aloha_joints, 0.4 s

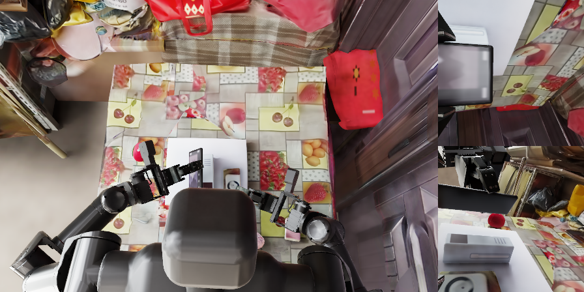R joints 27 -34 10 -114 -81 42 12, 286 -70 176, 40 86 -32, 15 -41 -90, 107. L joints 13 45 -26 -115 98 24 15, 355 81 167, 51 -69 -52, 1 -60 80, 75. Camera 24 -21 1380, 32 2 -95, 7 -100 0
[0.227, 0.780, -0.448, -2.001, 1.717, 0.419, 0.260, 0.70, 0.467, -0.588, 0.173, -1.998, -1.418, 0.726, 0.206, 1.00]

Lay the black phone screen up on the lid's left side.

[0.133, 0.780, -0.474, -2.024, 1.676, 0.503, 0.575, 0.32, 0.503, -0.641, 0.129, -2.164, -1.371, 0.742, -0.084, 1.00]
